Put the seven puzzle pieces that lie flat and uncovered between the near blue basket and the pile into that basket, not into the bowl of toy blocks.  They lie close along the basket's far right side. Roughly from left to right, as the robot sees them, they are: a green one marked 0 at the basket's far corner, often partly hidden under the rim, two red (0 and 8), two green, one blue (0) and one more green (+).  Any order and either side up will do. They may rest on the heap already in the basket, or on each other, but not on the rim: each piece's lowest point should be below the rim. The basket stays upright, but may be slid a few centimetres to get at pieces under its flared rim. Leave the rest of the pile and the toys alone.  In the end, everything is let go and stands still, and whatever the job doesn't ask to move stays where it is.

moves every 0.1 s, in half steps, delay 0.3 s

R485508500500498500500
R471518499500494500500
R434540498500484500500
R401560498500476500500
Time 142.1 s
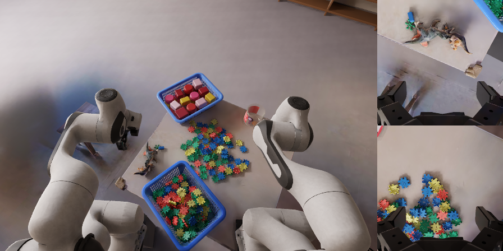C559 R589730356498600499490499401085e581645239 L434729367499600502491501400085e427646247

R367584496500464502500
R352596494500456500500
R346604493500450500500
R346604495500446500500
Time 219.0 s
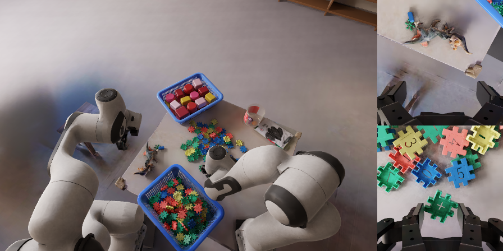C559 R535786341507600501586495449041e577638280 L434729367499600502491501400085e427646247

R436448361496526516490
R433484348489528515490
R432502344485530512490
R431516348489530507490
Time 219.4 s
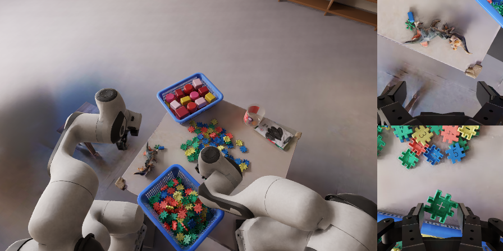C559 R524766329504600505582499442041e589639256 L434729367499600502491501400085e427646247

R428526355494530501490
R444548382500526498490
R450570409502522500490
R467578444500516500490
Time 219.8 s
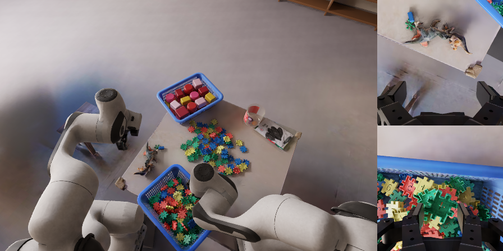C559 R512767306499600499573500432041e595640252 L434729367499600502491501400085e427646247

R481578466496514499490
R493560481493510498490
R498538492494510500490
R500518500496508501514
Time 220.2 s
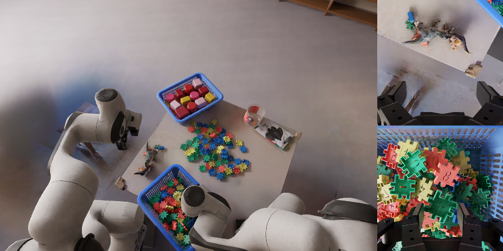C559 R506774294499600502569502427041e590639254 L434729367499600502491501400085e427646247

R497506505498506500512
R499502504500506502512
R499502504500506502508
R501502504
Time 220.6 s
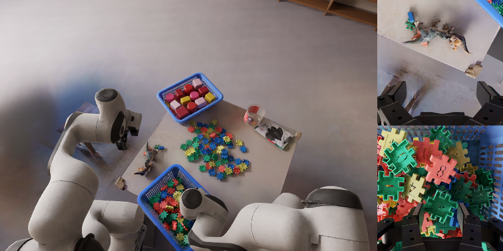C559 R506779293500600500568500426045e584638259 L434729367499600502491501400085e427646247

R503502503
hold
hold
hold
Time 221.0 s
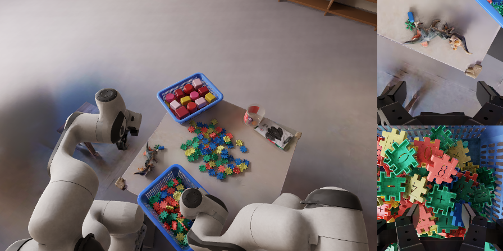C559 R505779293500600500566500425053e584638258 L434729367499600502491501400085e427646247

hold
R503486505
R505470511
R515448542500504500500
R524428570500510498500
R537432612500516498500
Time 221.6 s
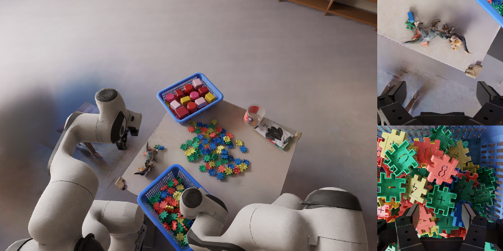C559 R505779294499600500565500424053e585638257 L434729367499600502491501400085e427646247

R544444643498522500500
R553466662494526501500
R559482667488528503500
R558494665484528504500
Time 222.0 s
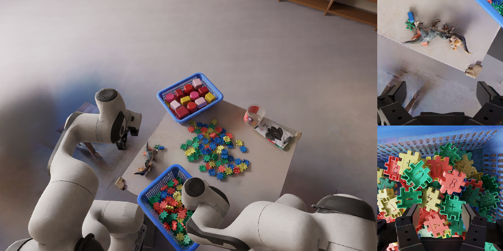C559 R508771306497600500557501418053e587639255 L434729367499600502491501400085e427646247

R551502662483528504500
R544520660487524499500
R540538657493520496500
R532576634499510490500
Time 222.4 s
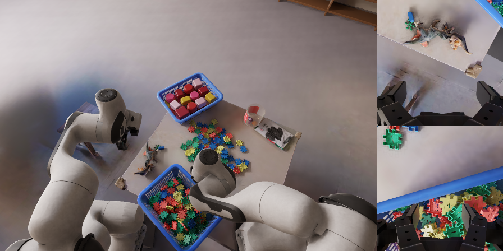C559 R517768331491600497541501409053e584638260 L434729367499600502491501400085e427646247

R524608612502502485500
R515624577502498485500
R506626550502498485500
R500606531501498489500
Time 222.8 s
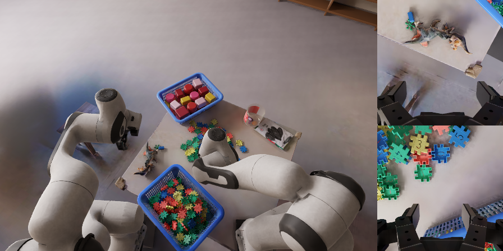C559 R523773352493600499531501405053e577637277 L434729367499600502491501400085e427646247

R500582523500498492500
R501556520500498494500
R505540519
R502528518
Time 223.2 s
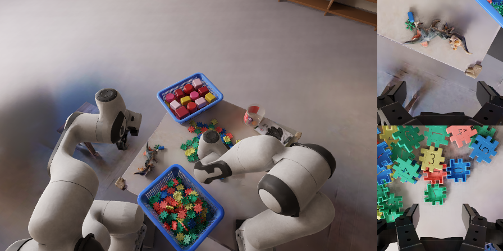C559 R524790356498600499531500405053e570640296 L434729367499600502491501400085e427646247

R500524516
R499524513
R499526513
R501526510
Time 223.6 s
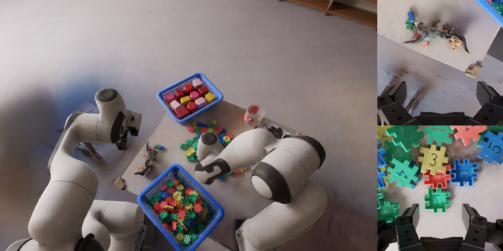C559 R524795358499600499531500405053e568643303 L434729367499600502491501400085e427646247

R502526510
R504522507
R506518507
R504514509
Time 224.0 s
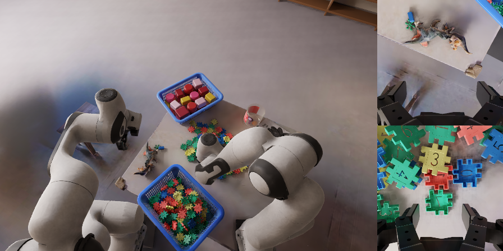C559 R523797358499600499531500405053e568644305 L434729367499600502491501400085e427646247

R504510509
R502510510
R502508508
R502508508
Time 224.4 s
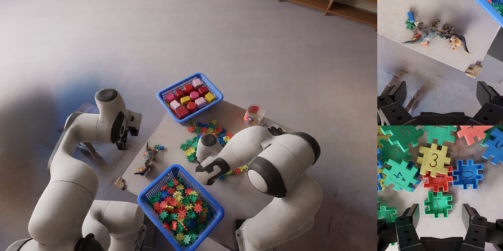C559 R524798358498600499531500405053e567645307 L434729367499600502491501400085e427646247

R501508506
R501508504
R500504502
R500502502
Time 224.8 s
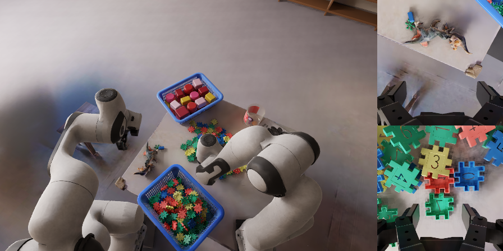C559 R524799359500600500531500405053e567645307 L434729367499600502491501400085e427646247

hold
hold
hold
hold
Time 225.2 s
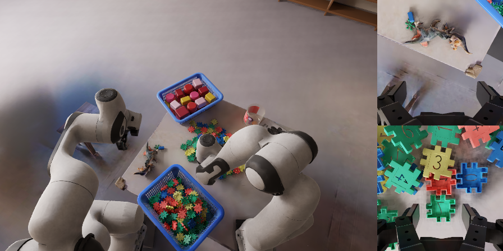C559 R524800359500600500532500405053e566645308 L434729367499600502491501400085e427646247

R502500500
R502502500
R502504500
R502508500
R501508498
R501510498
R501510498
R501508498
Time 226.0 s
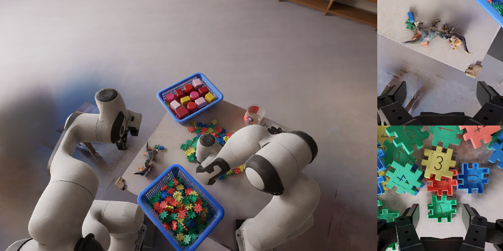C559 R524800359500600500532500405053e566646308 L434729367499600502491501400085e427646247

R500506498
R500504498
hold
hold
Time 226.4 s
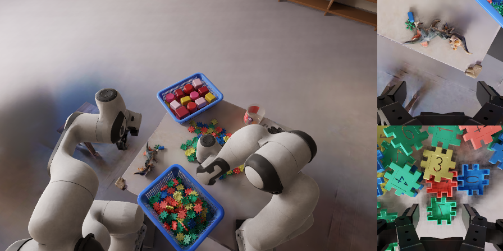C559 R524801359500600500532500405053e566646309 L434729367499600502491501400085e427646247

R500502498500500502460
R500502498500500502460
R498502499500500500460
R495502495498500500463
R496484493500500500465
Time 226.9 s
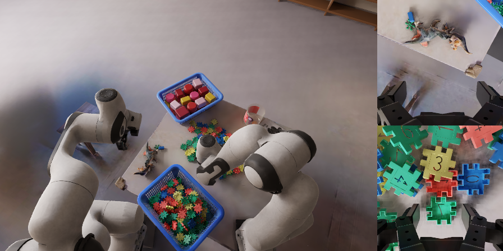C559 R524801359500600500532500405037e566646309 L434729367499600502491501400085e427646247

R499466490500500498465
R498422484503500495465
R496378476506500490490
R494336460507498488490
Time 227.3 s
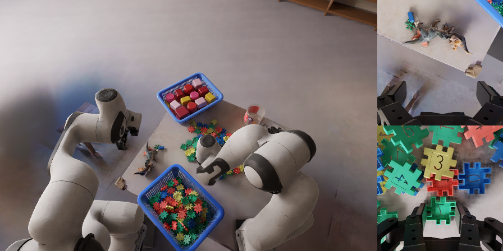C559 R524801359500600501532501405035e566645307 L434729367499600502491501400085e427646247

R494310444511496485490
R491324405508490492490
R492352370503484497490
R491406335497478505490
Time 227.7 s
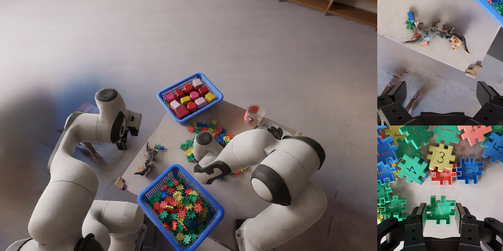C559 R521785358505600503534501406035e570641294 L434729367499600502491501400085e427646247

R492448314490474509490
R491484308488472509490
R491504310488470509490
R494528338491474506490
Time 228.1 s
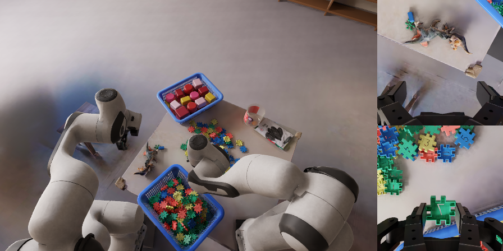C559 R515767340504600505542503409035e580637270 L434729367499600502491501400085e427646247

R497546367495478503490
R503554413497484503490
R505556447497490503490
R506542474
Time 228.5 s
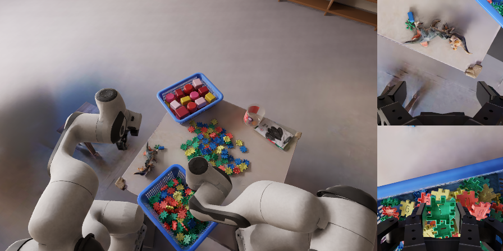C559 R511770315501600501554500416035e588638260 L434729367499600502491501400085e427646247

R504528484
R501516489496500501514
R501510489496500501511
R502506491497500503511
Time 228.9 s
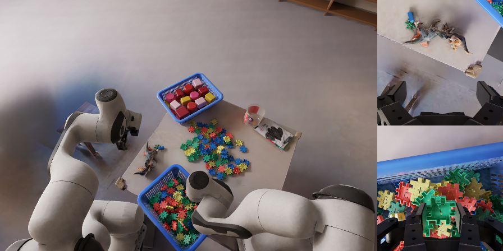C559 R512776309501600502557501418035e587638261 L434729367499600502491501400085e427646247

R502504491497500503507
R502504493
R505504497
R506502500
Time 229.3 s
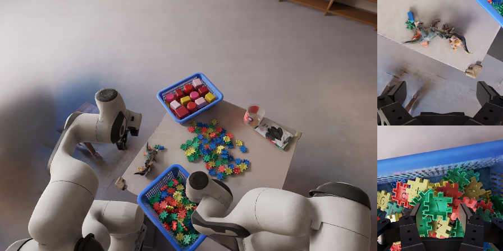C559 R512777309500600501557501418046e586637262 L434729367499600502491501400085e427646247

R505502503
R503500505
R501498506
R501498504
